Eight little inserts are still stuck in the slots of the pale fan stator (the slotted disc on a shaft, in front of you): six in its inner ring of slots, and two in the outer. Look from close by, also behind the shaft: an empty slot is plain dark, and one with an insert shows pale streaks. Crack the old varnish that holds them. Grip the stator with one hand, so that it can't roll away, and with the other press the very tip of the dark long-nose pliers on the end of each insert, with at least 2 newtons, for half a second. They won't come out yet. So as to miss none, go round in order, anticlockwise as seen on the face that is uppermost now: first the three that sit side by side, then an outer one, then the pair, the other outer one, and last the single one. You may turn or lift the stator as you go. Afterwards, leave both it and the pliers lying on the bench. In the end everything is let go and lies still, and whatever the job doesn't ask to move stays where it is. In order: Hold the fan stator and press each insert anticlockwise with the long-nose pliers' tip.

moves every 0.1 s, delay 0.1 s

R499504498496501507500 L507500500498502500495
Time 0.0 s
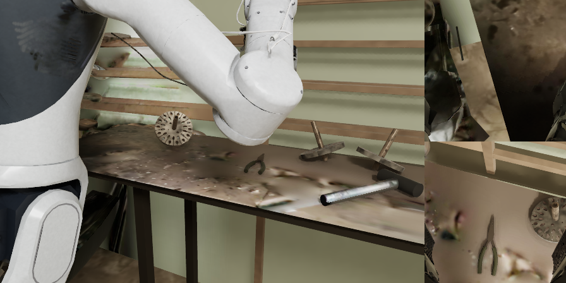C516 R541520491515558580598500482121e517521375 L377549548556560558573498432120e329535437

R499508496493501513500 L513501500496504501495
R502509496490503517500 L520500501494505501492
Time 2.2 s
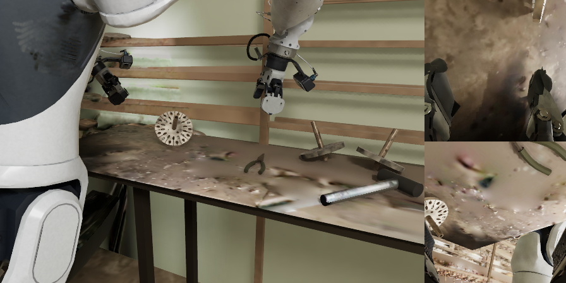C516 R533547487475596514515518403120e536461406 L426550549563578493539461416071e332523500

R511523450484555500500e485456494 L523501504493506502492
R505524451485554501500e486462493 L524500502493506502494
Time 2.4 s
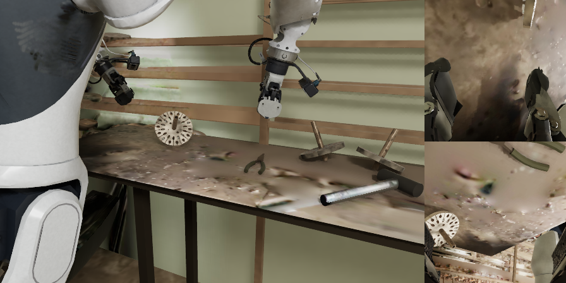C516 R533550484477596515495514401120e534455406 L431550549562578486535457417066e336520505

R500525453487552502500e488469491 L525499501493507501492
R497524457490549503500e491477488 L525500501492507501494e526481522
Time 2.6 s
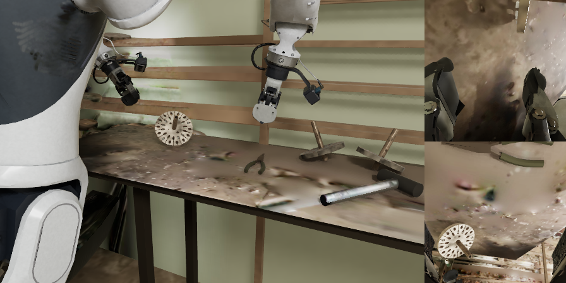C516 R534553480479597516470509405120e532450406 L436551549560577479532453418062e342518509

R494522463494545503500e494486482 L524500501492507501494e525478522
R492518471497536503500 L521502504493507502500
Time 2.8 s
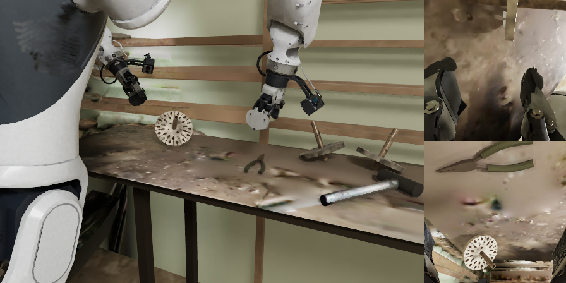C516 R533559472484597518434504425120e531447402 L442551549558576469526447419056e349514514

R491513482501527504500 L522501501492506502500
R494511490504526503500 L523501500492506502500
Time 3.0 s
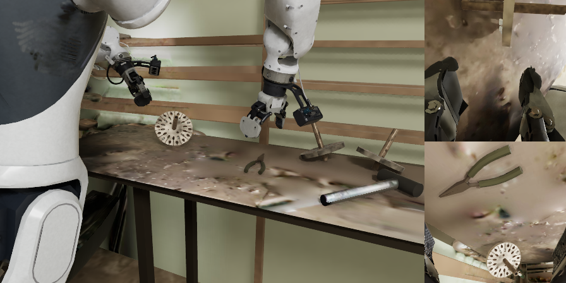C516 R532561469485597521423502436120e531446399 L446551549556574464524444421055e354512516

R495508492504520503500e505520466 L517501501495505501500
R495506494503513503500e505524466 L510502503497503501500
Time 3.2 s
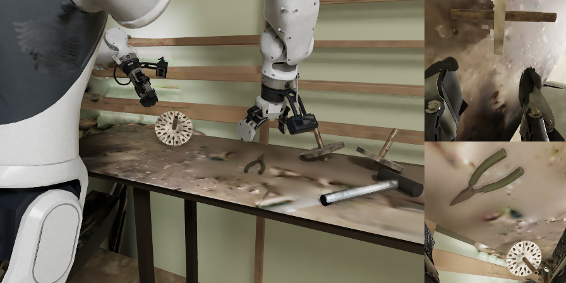C516 R531564466488596526412502453120e532450392 L451551549554572456520439423055e361507519

R497502500503507502500 L504501501
Le503493504
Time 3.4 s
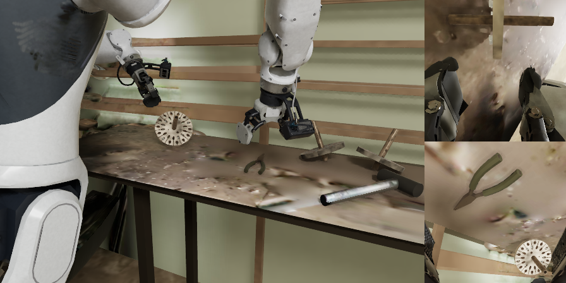C516 R531564466489595528409502458120e532452388 L452551549553572455519438424055e363505520

Le500495503
L499501502
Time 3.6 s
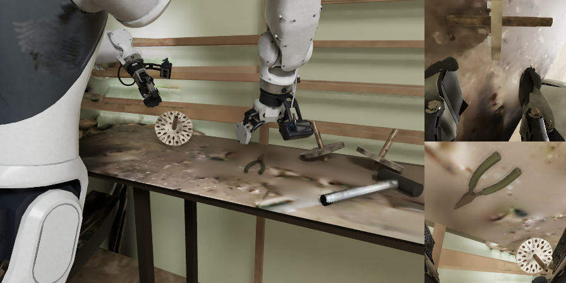C516 R531564466489595529409502459120e532453387 L452551548553572454519438424055e364505520

hold
hold
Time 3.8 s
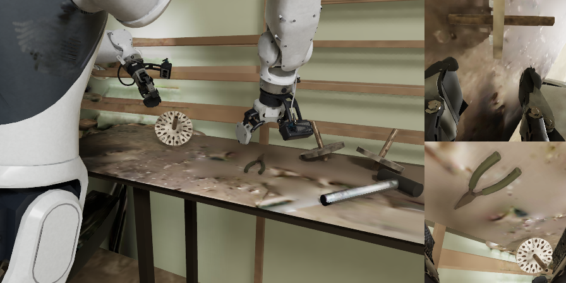C516 R531564466489595529409502459120e532453387 L452552549553572455519438424055e363504520

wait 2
R500503502500506500493 L504504496500501501500
R499506504500513500493 L508509492500502502500
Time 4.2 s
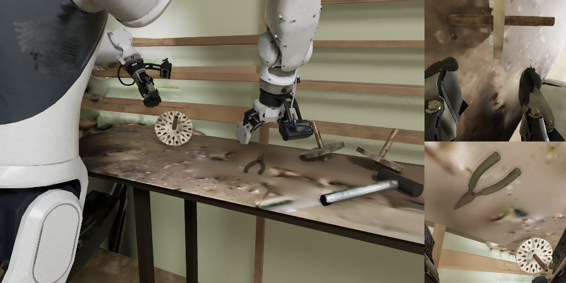C516 R531565466490595530407502463119e533454387 L453552549552572454519438424055e364504520

R496510507500518500489e506539480 L511512489500503502500
R495512510500521501492e506552477 L512513489500503501500e509493502
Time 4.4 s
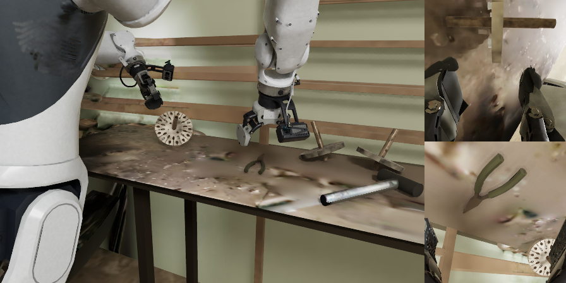C516 R532566467494595530404503472113e533458385 L454554547551573454519438424055e366504520

R492514512501522502489 L510512490499502501500e507491503
R493516511501522501492 L505513492500502503500
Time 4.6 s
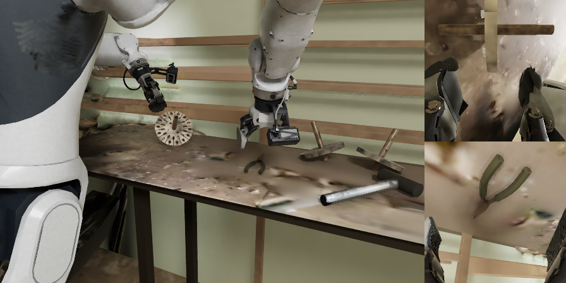C516 R532568469499595531401503488107e534467381 L457556544550572452517438424055e368503520

R493520508500522501489 L506511493
R493523505500522502492 L507509493
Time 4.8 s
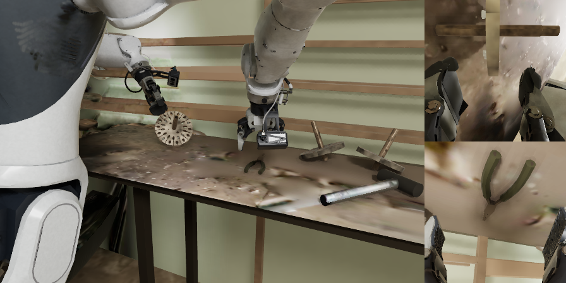C516 R531571472504595532400503504101e535474381 L459558543548573452517438424055e369502520

R494527503499521502488 L505509495e502495502
R495530501499521501492e499535506 L503509495e501493503
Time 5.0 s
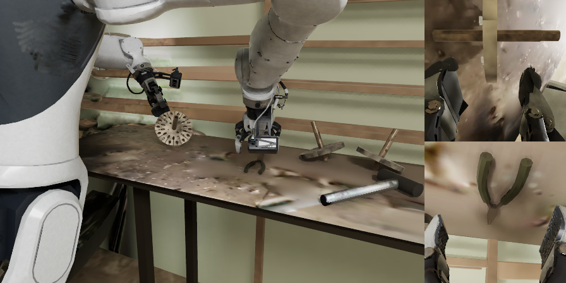C516 R530574473508595531401503515094e535480382 L460560542549573451517438424055e370502520

R496529499499515501489e499529506 L500508498
R495527499499508502492e499522505 L501506498
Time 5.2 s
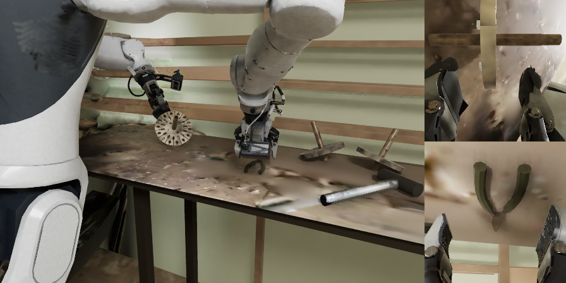C516 R531579474512595530404503529086e535486383 L461562541548573452517438424055e370501521

R495518497499502502488 L502504498
R499508500500500500492 L501504498
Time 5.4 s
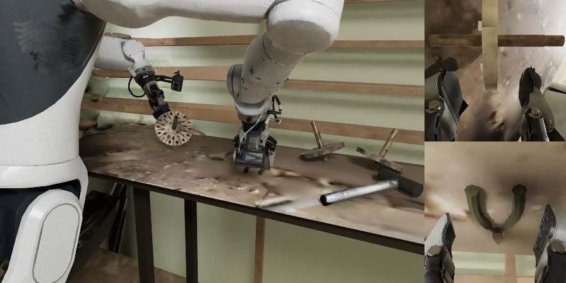C516 R530583473511595529405502531080e535488384 L462562540548573452517438423055e371501521

R500503501500500500495 L500503499
L499502499e499495502
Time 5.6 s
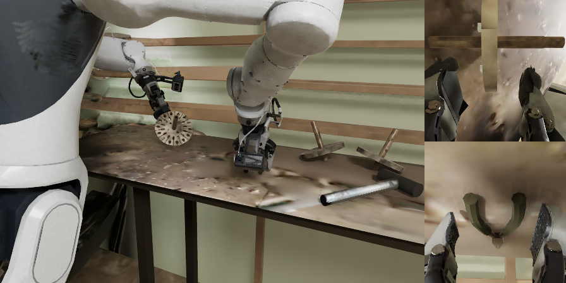C516 R529584473511595529405502531075e535489384 L462562540548573452517438423055e371501520

L499502499e499495502
L498502501
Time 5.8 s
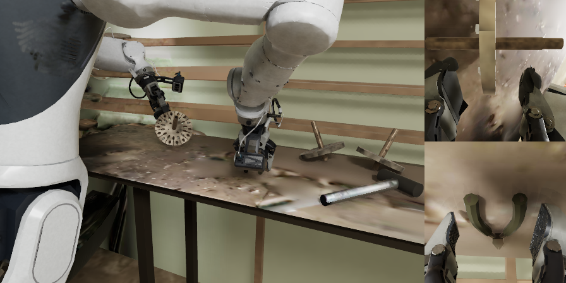C516 R530584473511595528405502531074e535489384 L462563540548573451517438424055e371501521

hold
hold
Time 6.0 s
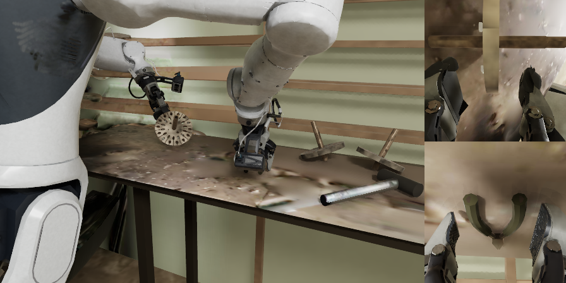C516 R530584473511595528405502531074e535489384 L462563540548573452517438423055e371500521

hold
hold
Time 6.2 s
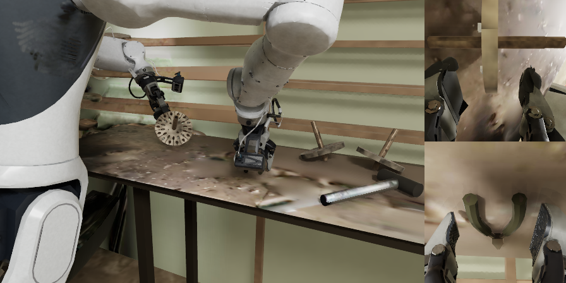C516 R530584473511595529405502531074e535489384 L462563540548573452517438423055e371500521

hold
hold
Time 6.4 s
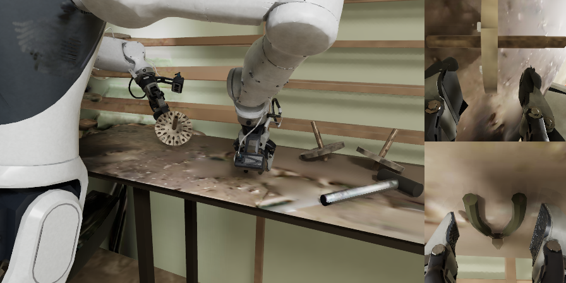C516 R530584473511595529405502531074e535489384 L462563540548573451517438424055e371500521

hold
R500501501500500500489 L502501500500500500477
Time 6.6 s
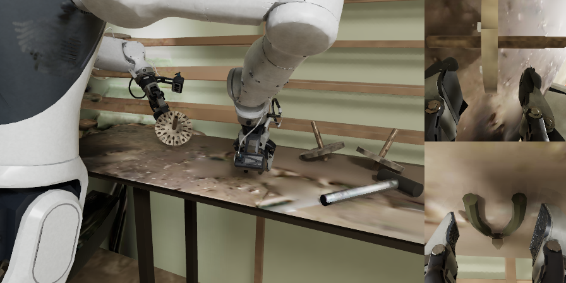C516 R530584473511595529405502531074e535489384 L462563540548573452517438424055e371500521

R500502502500500500489 L504502500500500500477
R500502502500500500460 L504501499500500500460
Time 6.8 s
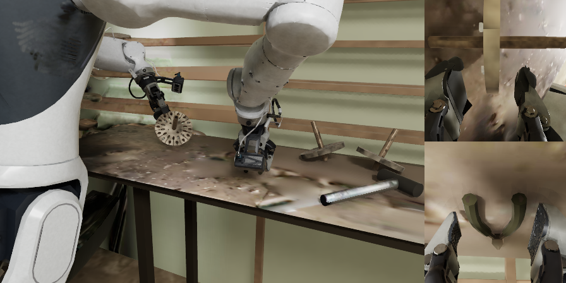C516 R530585474511595529405502531068e535489385 L462563540548573452518438424040e371500521

R500501500500500500460 L502500500500500500466
R500501499500500500460 L500500500500500500480
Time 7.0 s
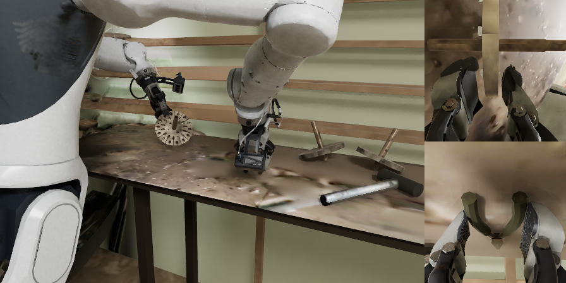C516 R530585474511595529405502531052e535489385 L463563540548573452517438424017e372500521

R500501499500500500460 L500500500501500501487
R500501498500500500460 L500500500500500501487
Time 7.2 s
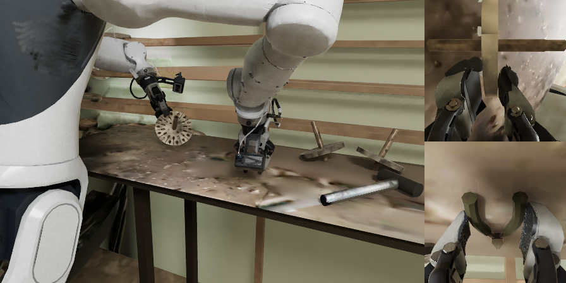C516 R530585474511595529405502531052e535490385 L463563540548573452518438424014e372500521

R500501498500500500460 L500501500500501500487
R499494499500499499490 L499497499
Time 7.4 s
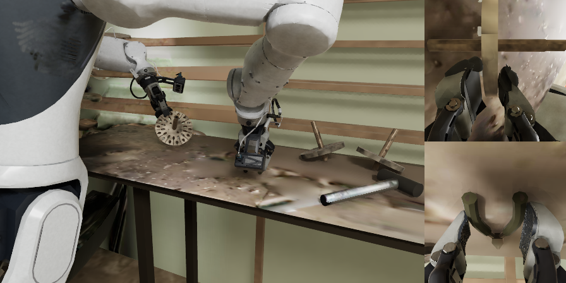C516 R530585474511595529405502531052e535489385 L463563540548573452517438423014e372500521

R498488500500498497490 L499494499
R497480507502492489490 L498490497500494500490
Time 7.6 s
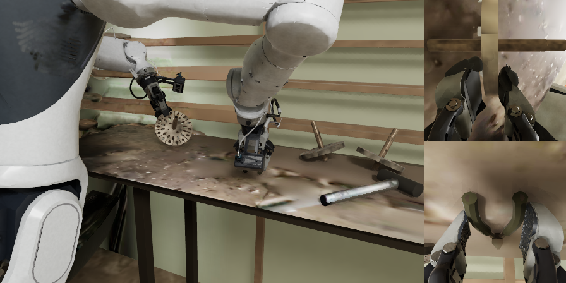C516 R529584473512595529405503530052e535489384 L462563540547574452518438423014e371500521

R495476510504487482490 L499486494500487499490e463496507
R489476512504485481490e499505500 L498485491500483498490e453498505
